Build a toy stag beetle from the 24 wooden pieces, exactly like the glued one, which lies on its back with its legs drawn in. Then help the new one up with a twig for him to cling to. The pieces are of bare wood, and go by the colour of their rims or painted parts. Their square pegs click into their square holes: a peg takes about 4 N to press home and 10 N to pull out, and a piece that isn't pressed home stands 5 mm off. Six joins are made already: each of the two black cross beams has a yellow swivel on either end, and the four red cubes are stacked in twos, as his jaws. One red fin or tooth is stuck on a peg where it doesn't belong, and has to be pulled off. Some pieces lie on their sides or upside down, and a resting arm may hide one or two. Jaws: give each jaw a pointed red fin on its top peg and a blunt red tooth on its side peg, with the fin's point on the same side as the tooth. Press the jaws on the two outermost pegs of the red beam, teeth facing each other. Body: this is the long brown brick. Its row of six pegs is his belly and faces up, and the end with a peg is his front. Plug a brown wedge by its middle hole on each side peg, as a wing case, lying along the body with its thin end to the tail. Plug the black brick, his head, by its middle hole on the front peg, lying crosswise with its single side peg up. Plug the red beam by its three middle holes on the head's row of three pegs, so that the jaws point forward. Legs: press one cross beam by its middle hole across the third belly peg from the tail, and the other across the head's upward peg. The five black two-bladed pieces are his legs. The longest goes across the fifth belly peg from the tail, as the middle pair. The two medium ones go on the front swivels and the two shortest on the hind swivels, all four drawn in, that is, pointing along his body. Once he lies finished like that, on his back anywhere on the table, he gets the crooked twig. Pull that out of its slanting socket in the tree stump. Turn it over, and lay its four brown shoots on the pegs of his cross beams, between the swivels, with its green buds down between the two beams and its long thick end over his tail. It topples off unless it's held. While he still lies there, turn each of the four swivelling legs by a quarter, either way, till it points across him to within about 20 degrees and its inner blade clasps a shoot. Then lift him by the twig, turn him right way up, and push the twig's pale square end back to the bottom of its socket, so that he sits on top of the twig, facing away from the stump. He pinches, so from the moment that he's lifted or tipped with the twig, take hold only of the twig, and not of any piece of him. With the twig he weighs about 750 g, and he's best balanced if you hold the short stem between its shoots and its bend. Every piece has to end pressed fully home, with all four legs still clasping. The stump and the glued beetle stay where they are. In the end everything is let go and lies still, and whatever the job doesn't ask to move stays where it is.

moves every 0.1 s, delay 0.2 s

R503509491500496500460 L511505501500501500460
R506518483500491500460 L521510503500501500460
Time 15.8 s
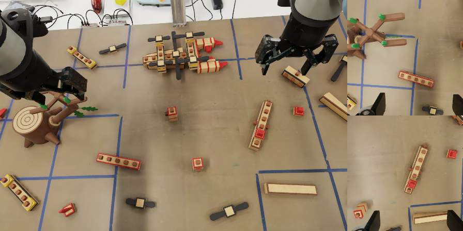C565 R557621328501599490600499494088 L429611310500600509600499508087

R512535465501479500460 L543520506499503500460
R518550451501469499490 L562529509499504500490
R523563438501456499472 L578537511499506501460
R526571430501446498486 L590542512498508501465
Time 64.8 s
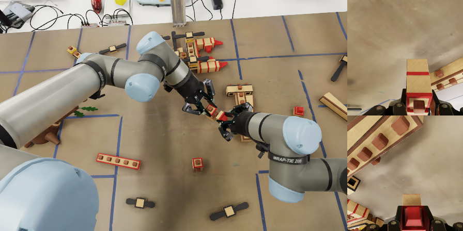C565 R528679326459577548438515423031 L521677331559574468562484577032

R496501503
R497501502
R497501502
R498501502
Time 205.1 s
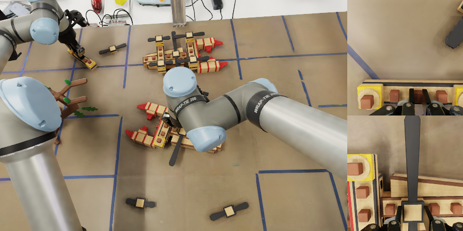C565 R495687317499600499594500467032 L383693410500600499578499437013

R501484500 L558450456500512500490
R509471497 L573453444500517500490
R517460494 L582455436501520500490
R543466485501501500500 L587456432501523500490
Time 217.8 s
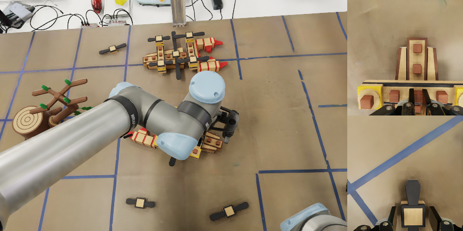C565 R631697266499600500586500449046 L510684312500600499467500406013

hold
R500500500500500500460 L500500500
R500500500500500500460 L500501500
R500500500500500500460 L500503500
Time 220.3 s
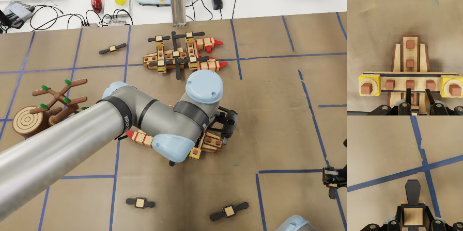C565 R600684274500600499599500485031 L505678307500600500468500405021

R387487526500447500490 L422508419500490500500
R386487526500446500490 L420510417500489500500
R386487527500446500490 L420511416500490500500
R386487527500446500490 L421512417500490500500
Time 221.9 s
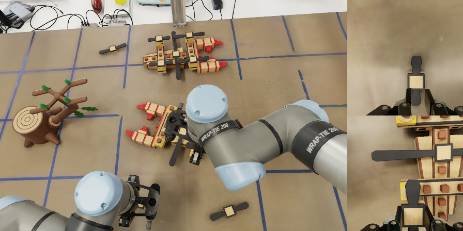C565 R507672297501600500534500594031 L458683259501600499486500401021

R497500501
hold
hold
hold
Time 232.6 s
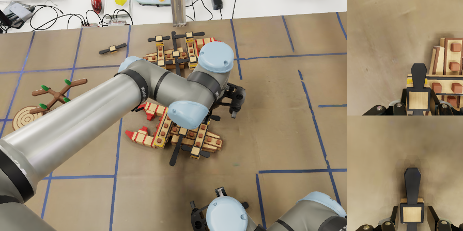C565 R530696253518598506468500595042 L515679328500600500468500405031

L499502499
hold
hold
hold
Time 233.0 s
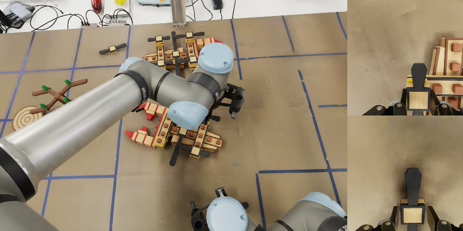C565 R530697253518598506468500595042 L515680328500600500468500405031

R500500500500501500460 L500501500
R500499500500501500460 L500502500
R500499500500501500460 L500504500
L500505500
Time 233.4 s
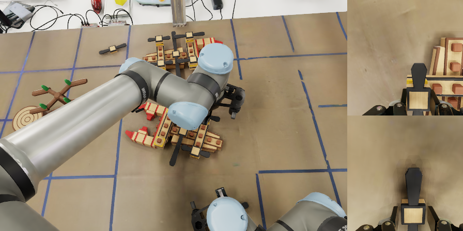C565 R531697253518598506468500595042 L515680328500600500468500405031

R500499501500500500470 L500507500
R499499501500500500470 L500507500
R499499501500499500470 L500506500
L500505500
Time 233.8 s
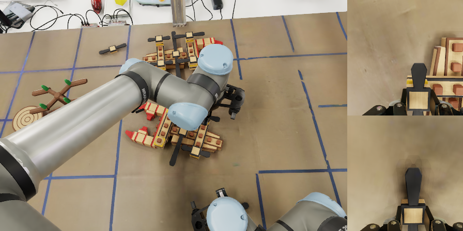C565 R531697253518598506469500595031 L515681328500600500468500405031

L500503500
L500502500
hold
hold
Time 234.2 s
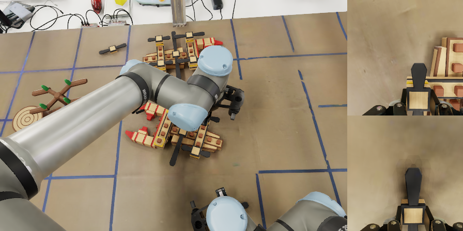C565 R530697253518598506468500595031 L515682328500600500468500405031

hold
hold
L500500500500500500514
L500498500500500500510
L500498500500500500510
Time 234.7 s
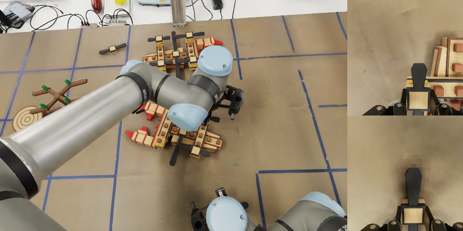C565 R530696253518598506468500595031 L515682328500600500468500405031

L500498500500500500510
L500491500500500500505
L500484500
R501493500 L495470505
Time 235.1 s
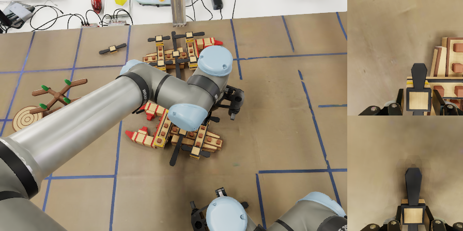C565 R530696253518598506468500595031 L515682328500600500468500405041

R500485500 L490458511501499500500
R497469503500502500490 L470462529501496499500
R493455508500504500490 L453471546501493498500
R478445522500508501490 L437481560501490497500
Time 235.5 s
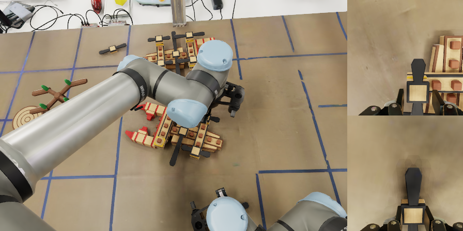C565 R531695253518598506468501595031 L513676329500600499469499405041

R465439535500513501490 L427489569502488496500
R450445550500518501490 L421494574502486496500
R438452560500522501490 L418497576502485495500
R430465568500525501490 L417500577501484495500
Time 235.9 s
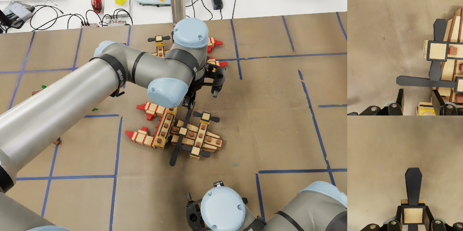C565 R525682259518598504475500597031 L498672343502600500477501403041

R425475573500527500490 L417502578501483495500
R423484576500528500490 L417503578501482494500
R421490577500529500490 L416503578501482494500
R422494577499528499490 L416504578501481494500
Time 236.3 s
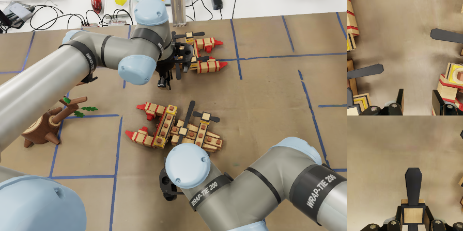C565 R508673275518598501496500600031 L478672362506600502490502400041

R423497576499526499490 L416504578500481494500
R430498569499522499490 L416506578500481494500
R436499562500519499490 L416507577500482494500
R448500550500514499490 L416510577500483494500
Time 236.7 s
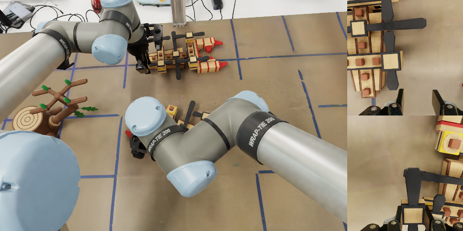C565 R490672294518598496519500598031 L458673381511599504506503400041

R458501540500510500490 L416512577499483494500
R472501527500506500490 L418515576499484495500
R482501517500504500490 L419518574499485495500
R490500509 L427519567499488496500
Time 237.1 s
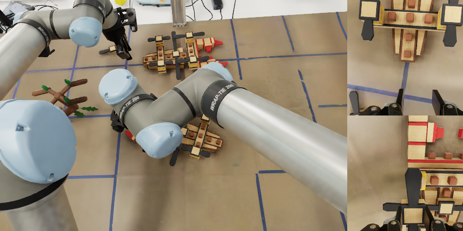C565 R478672305518598494530500595031 L438676399515599505520502402041

R495500504 L434520560499490496500
R498500502 L447518548500492497500
L457516539500494498500
L471511526500496499500
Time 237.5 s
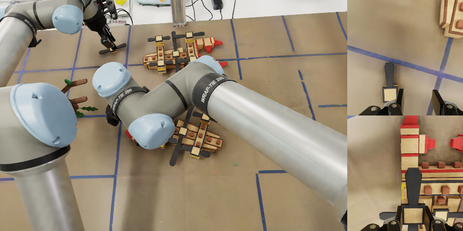C565 R475672308518598494532500595031 L421680415518598506530500405041

L482507516
L491504509
L496502504
L498501502
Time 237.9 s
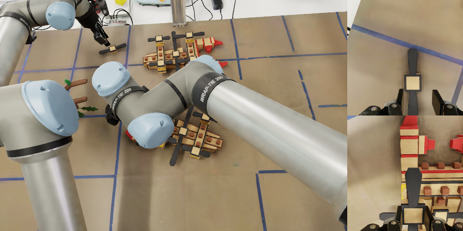C565 R475672308518598494532500595031 L414683421518598506533500406041

hold
hold
hold
hold
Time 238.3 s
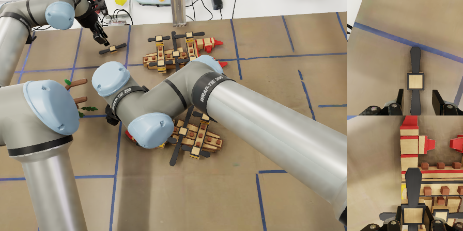C565 R475672308518598493532500595031 L414683422519598506533500406041

hold
R500503500 L501503500
R499505499 L502507500
R499507499 L503511501
R499508499 L504514500
R499508499 L504516500
R499508499 L505517500
R499507499 L504517500
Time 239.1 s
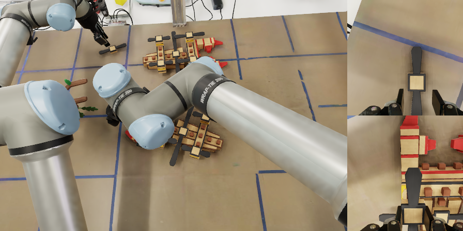C565 R475673308518598494532500595031 L414686422519598506533500406041

R499507499 L504517501
R499506500500500499490 L504517501
R499507500 L504517501
R499507500 L504517501
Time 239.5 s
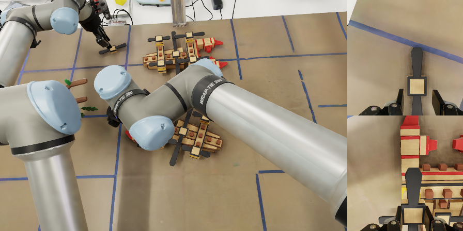C565 R475675307518598494532500595031 L415689422519598506533500406041

R499508500 L505517500
R499508500 L505517500
R499507500 L504517500
R500507499 L504517500
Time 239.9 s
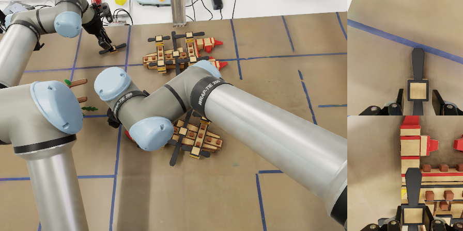C565 R475676307519598494532500595031 L416693422519598506533500406041

R500506499 L503513500
R500505499 L503509500
R500505500 L502506500
R499505500 L502503500
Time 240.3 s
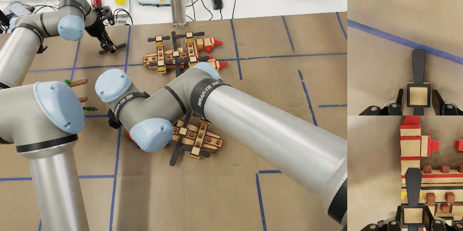C565 R475677307519598494532500595031 L416697423519598506533500406041

R499504500 L501502500
R499503500
R500502500
hold
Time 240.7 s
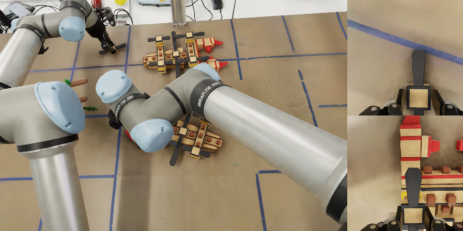C565 R475678307519598494532500595031 L417697423519598506533500406041

hold
R500502500 L500500500500500500460
R500503500 L500500500500500500460
R500504500 L500500500500500500460
R500505500
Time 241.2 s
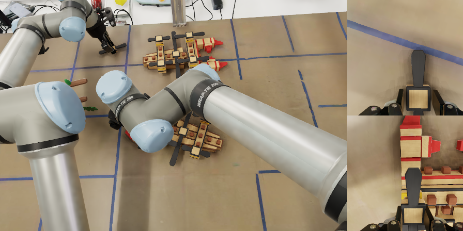C565 R475679307519598494532500595031 L417698423519598506533500406041

R500506500 L500499500500500500469
R500506500 L500499500500500500469
R500505500 L500500500500500500469
R500504500
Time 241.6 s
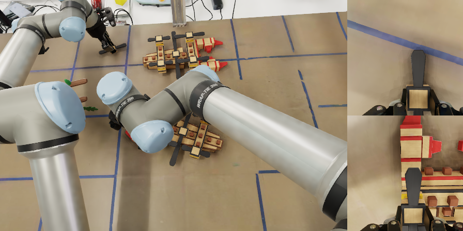C565 R475680307519598494532500595031 L417698423519598506533500406031

R500502500
hold
hold
hold
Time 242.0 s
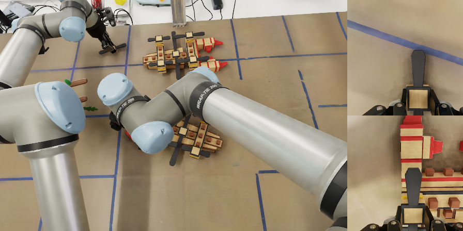C565 R475681307519598494532500595031 L417698423518598506533500406031

R500501500
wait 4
R500499500499500500514 L500491500
R499497500499500500512 L500483500
R499497500499500500512 L504468495500501500490
R499497500499500500512 L508453491501502500490
R498490501500500500509 L522443474501506500490
